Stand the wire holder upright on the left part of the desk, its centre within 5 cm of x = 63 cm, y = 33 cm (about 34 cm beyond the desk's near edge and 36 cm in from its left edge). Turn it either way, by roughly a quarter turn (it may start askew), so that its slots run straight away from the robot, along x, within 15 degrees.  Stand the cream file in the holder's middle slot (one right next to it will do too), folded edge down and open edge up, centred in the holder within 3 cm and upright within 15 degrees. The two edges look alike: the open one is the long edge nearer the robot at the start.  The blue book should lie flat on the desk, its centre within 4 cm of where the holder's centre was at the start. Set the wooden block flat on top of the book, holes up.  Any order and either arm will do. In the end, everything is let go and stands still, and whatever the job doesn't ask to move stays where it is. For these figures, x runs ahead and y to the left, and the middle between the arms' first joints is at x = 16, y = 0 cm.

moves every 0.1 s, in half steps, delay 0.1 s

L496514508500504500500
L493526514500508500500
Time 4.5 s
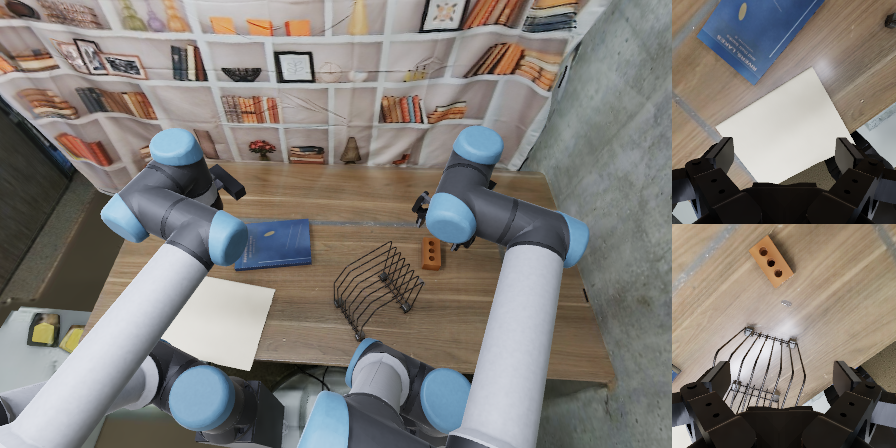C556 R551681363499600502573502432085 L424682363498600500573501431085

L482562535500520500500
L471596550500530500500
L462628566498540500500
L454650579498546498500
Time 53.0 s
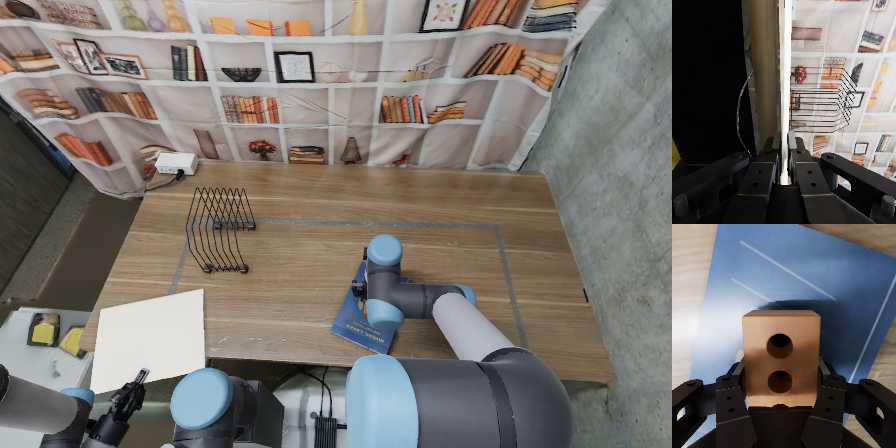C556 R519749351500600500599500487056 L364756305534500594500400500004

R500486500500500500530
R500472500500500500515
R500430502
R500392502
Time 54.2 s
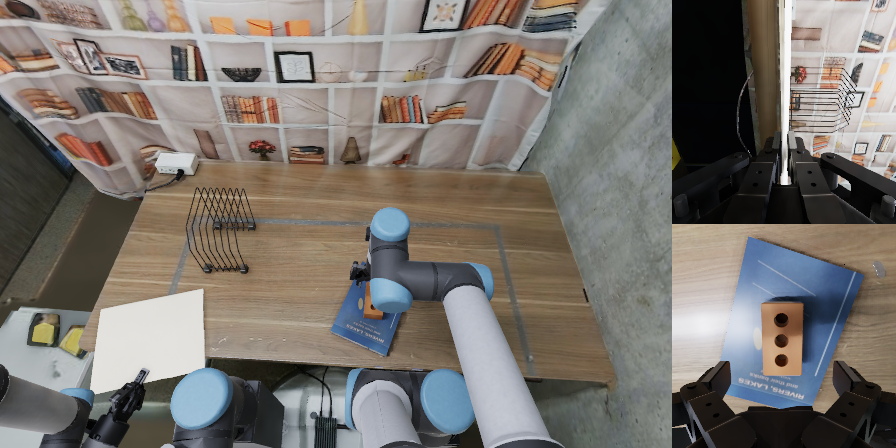C556 R519723350500600499599500487085 L364756305534500594500400500004

R500488502
R500492504
R500494504
R500494504
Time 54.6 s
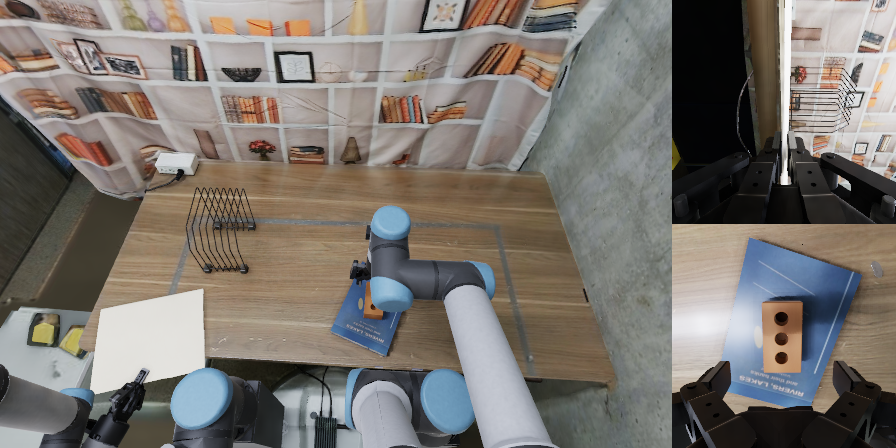C556 R519722350500600499599500487085 L364756305534500594500400500004

R500494504
R500496504
R500496504
R500496504
R500496504
R500496504
R500496504
R500496502
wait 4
L496492500
L494484500498502498496
L470450500492506496496
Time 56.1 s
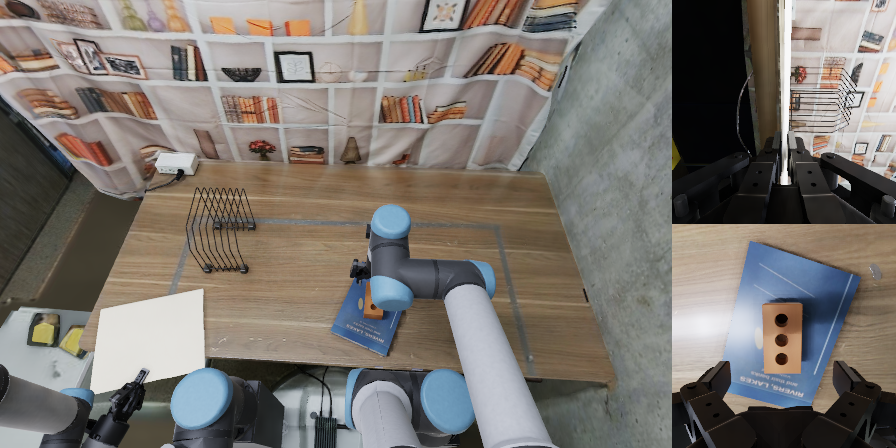C556 R519721351500600500599500487085 L364755305534500594500400500004

L448418499486510495496
L420380498473510487496
L396350502463510482496
L384330506453504475496
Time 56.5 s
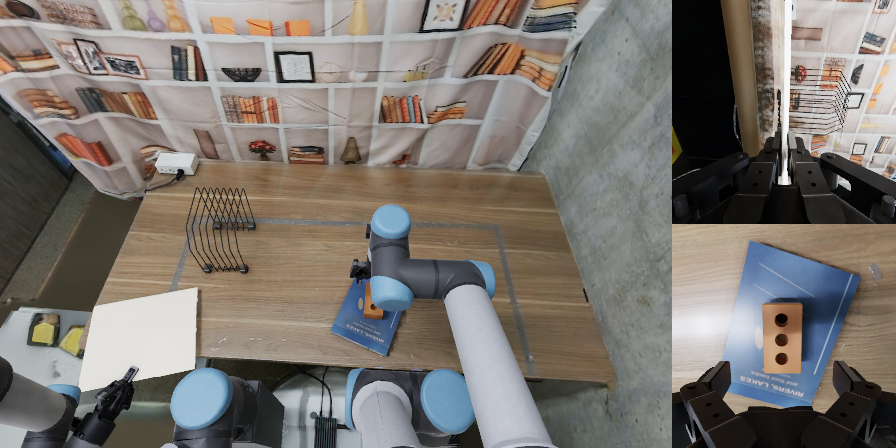C556 R519721351500600500599500487085 L359747305537504593498400506004

L378316511444500469496
L381306519440494467496
L385300526438488467496
L394296538438484469496
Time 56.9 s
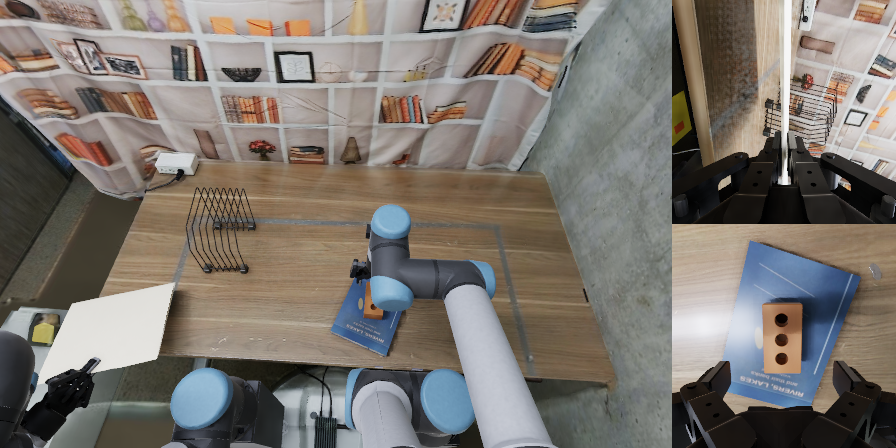C556 R519721351500600500599500487085 L344726306539520590486405527004

L402292547440482471496
L415290559440478473496
L428288568443476475496
L444288583445472477496
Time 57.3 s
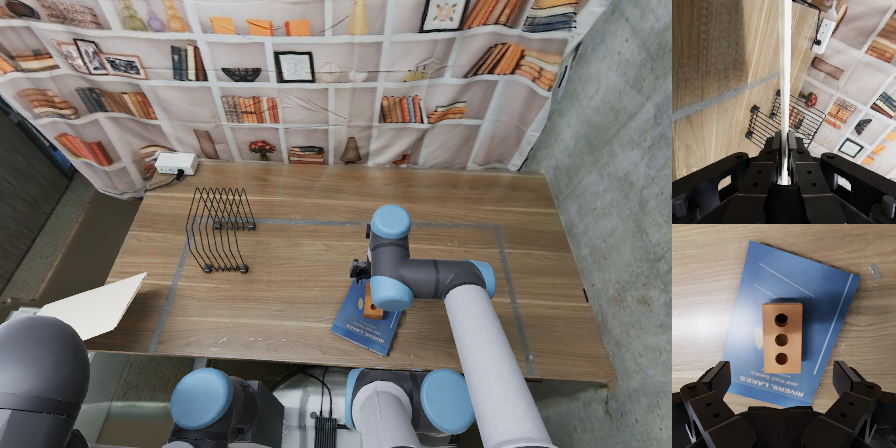C556 R519721351500600500599500487085 L332702311537537585472417549004

L461290594445470479496
L482296609449468481496
L501300620449466481496
L523312631453464483496
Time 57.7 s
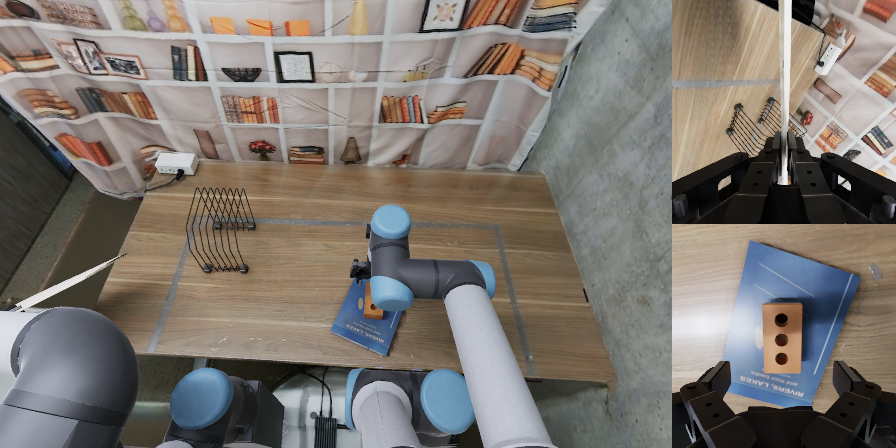C556 R519721351500600500599500487085 L326678322532554578458434562004

L542320640455462482496
L564336647457460484496
L582348652459458484496
L603366657461454484496
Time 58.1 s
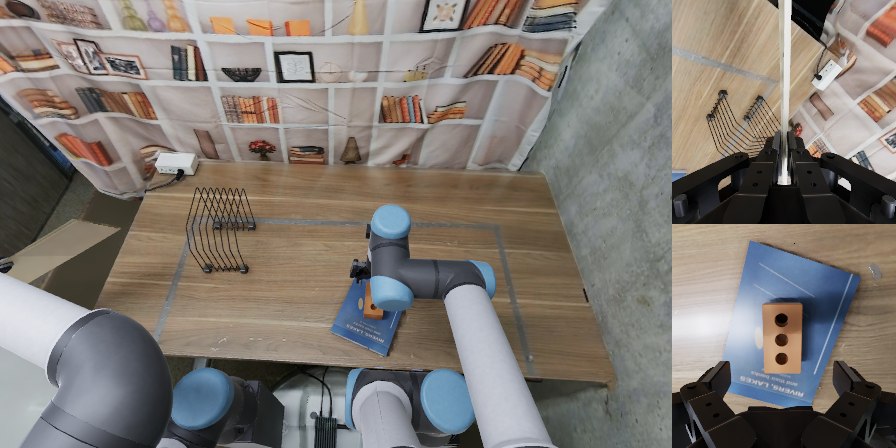C556 R519721351500600500599500487085 L331656338526566570444451567004

L619380658465452484496
L635398657467450484496
L647412656471448484496
L659432652473446483496
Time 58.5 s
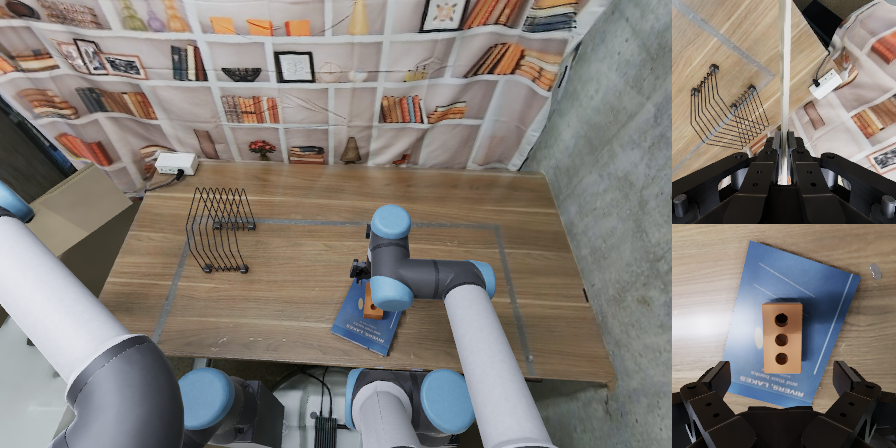C556 R519721351500600500599500487085 L346641360517577561426469560004

L668446649475446481496
L678466642479444481496
L686480636481442479496
L693500628485440479496
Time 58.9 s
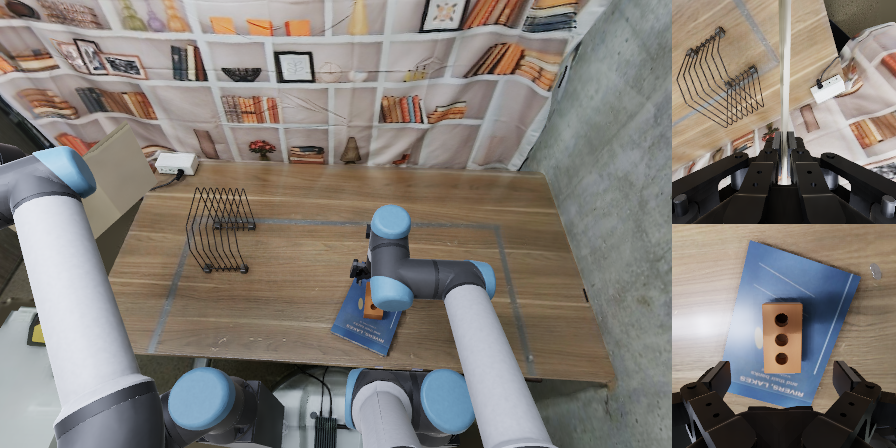C556 R519721351500600500599500487085 L366636378510583555412481544004

L697516619487438477496
L694532605491436476496
L692546596493436474496
L662546575497446478496
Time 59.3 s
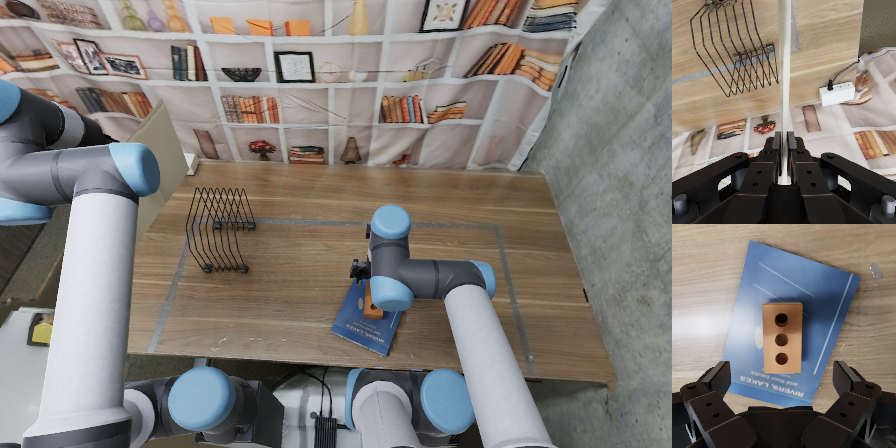C556 R519721351500600500599500487085 L390638392504585552402492521004

L633544557499456482496
L594532537499470488496
L561522523500482492496
L535514512500490496496
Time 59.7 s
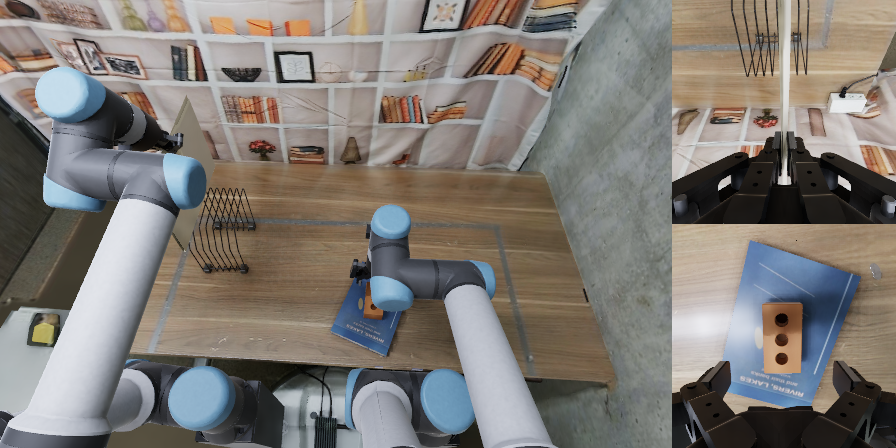C556 R519721351500600500599500487085 L404642398501585552400498505004

L518508507
L510506503
L504504502
L502504502
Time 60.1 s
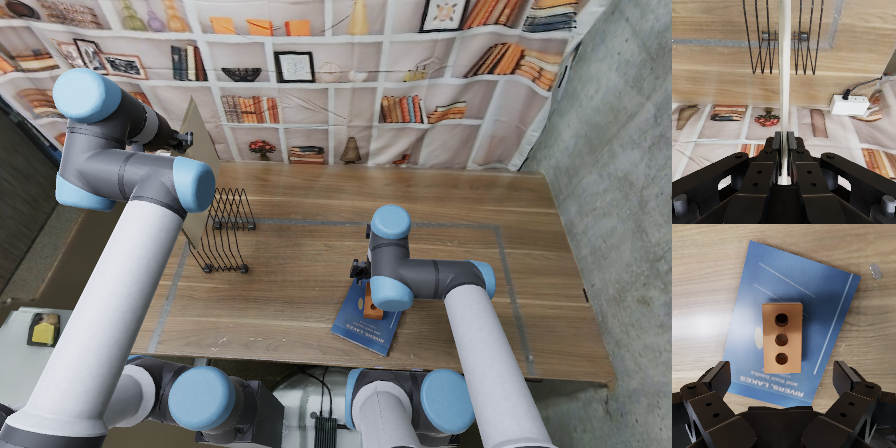C556 R519721351500600500599500487085 L407643399501585552400500501004

L502504502
hold
hold
hold
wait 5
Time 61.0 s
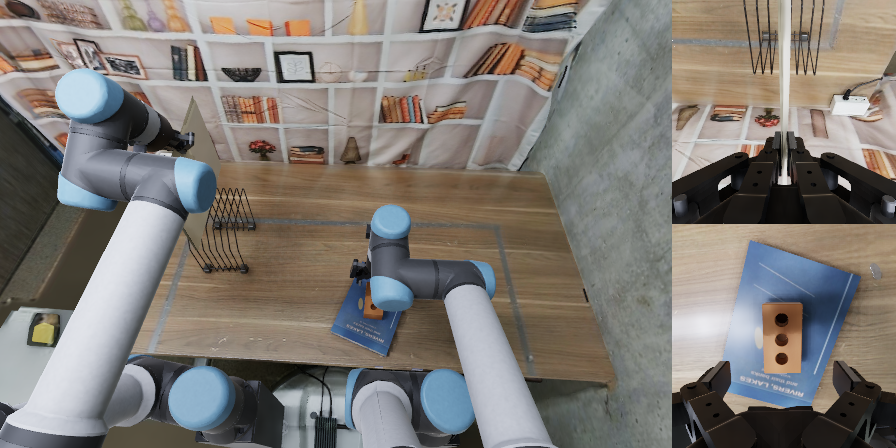C556 R519721351500600500599500487085 L407644400500585552400500501004

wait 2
L500504500
L502508500
L502520500
L504532500
L504542500
L502550498
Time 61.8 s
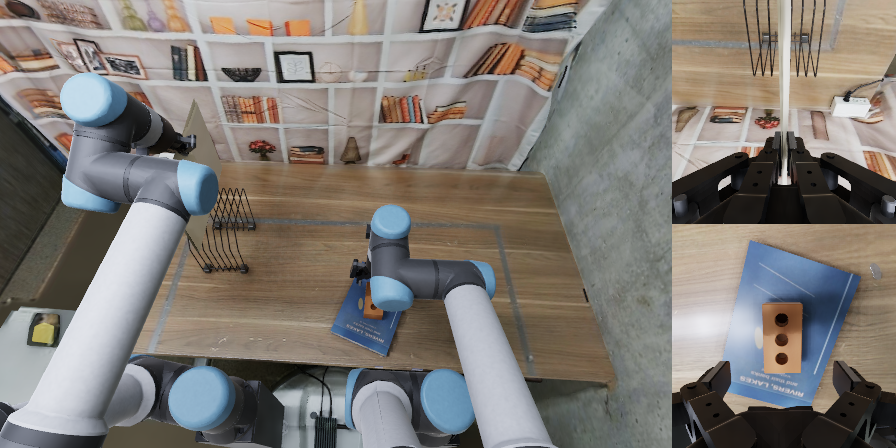C556 R519721351500600500599500487085 L407647400500585552400500501004

L502568498
L500586498
L500614498
L500636498
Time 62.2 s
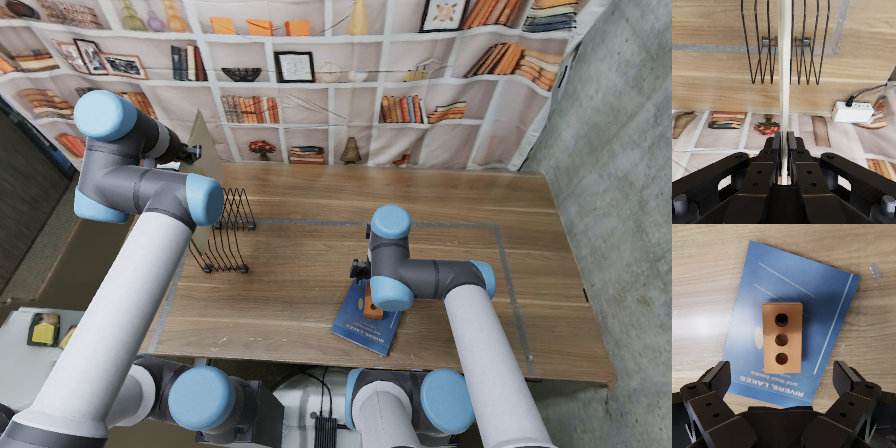C556 R519721351500600500599500487085 L408656400500585552400500501004

L500652498
L500664498
L500664498
L500662498
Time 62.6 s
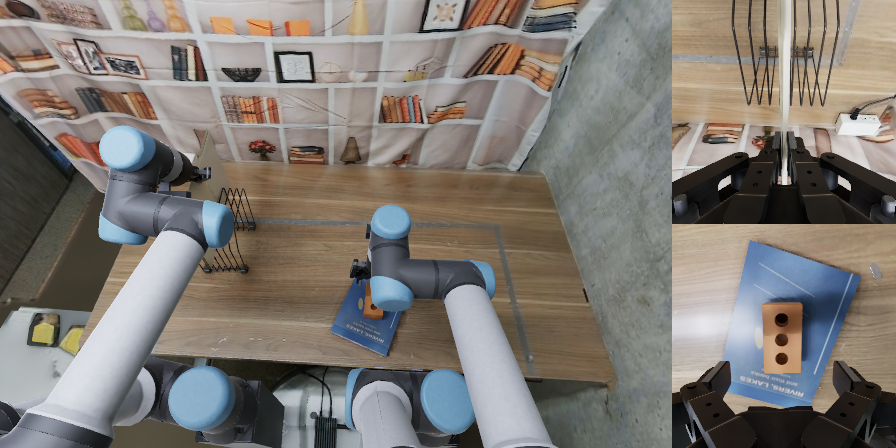C556 R519721351500600500599500487085 L408672400500585552400500501004

L500636498
L500614498
L500580498
L500554498
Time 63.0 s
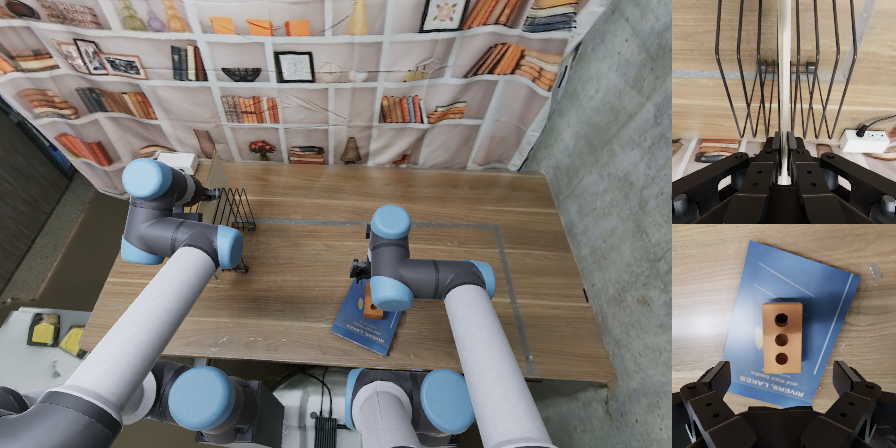C556 R519721351500600500599500487085 L408689400500585552400500501004

L500532498
L500518500
L500508500
L500504500
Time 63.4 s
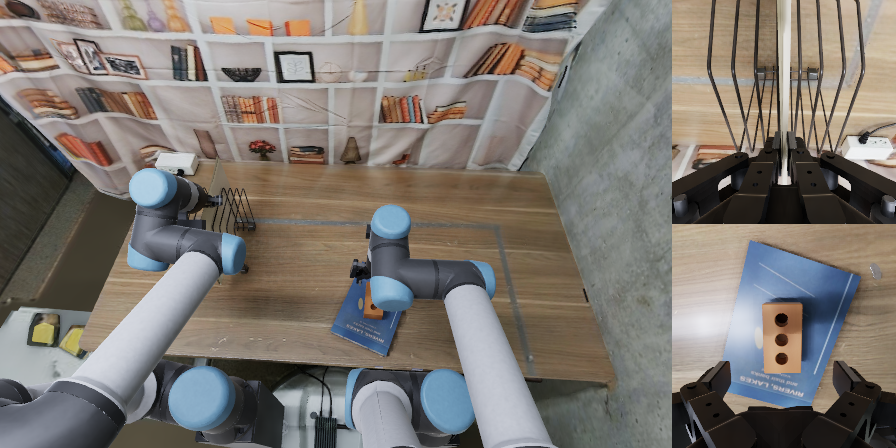C556 R519721351500600500599500487085 L408694400500585552400500501004

hold
hold
L500500500500502500540
L500500500500502500540
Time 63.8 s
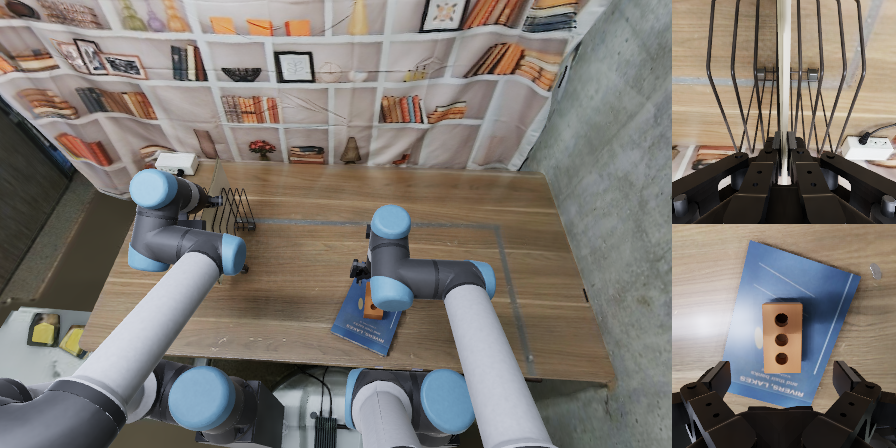C556 R519721351500600500599500487085 L408694400500585552400500501004

L500500500500502500540
L498500500500500500540
L498480500500500500540
L498460500500500500540
